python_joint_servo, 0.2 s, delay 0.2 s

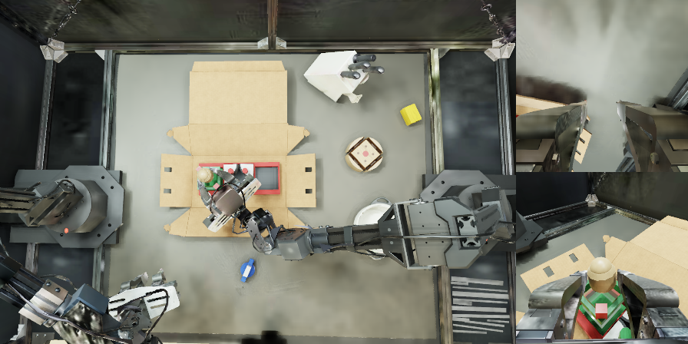R joints 9 41 1 75 -52 -49, 71 149 86, 66 70 -29, 73 -69 -1, 35. L joints -44 -2 28 9 79 31, -150 251 121, 24 7 -97, -27 96 0, 29. Camera 4 4 860, 10 3 -99, 2 -100 -3
right.servo_j([0.150, 0.709, 0.009, 1.316, -0.901, -0.862])
right.gripper.move(0.035)
left.servo_j([-0.763, -0.039, 0.496, 0.152, 1.371, 0.539])
left.gripper.move(0.029)

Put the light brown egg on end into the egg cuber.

right.servo_j([0.153, 0.704, 0.015, 1.304, -0.906, -0.854])
right.gripper.move(0.020)
left.gripper.move(0.028)
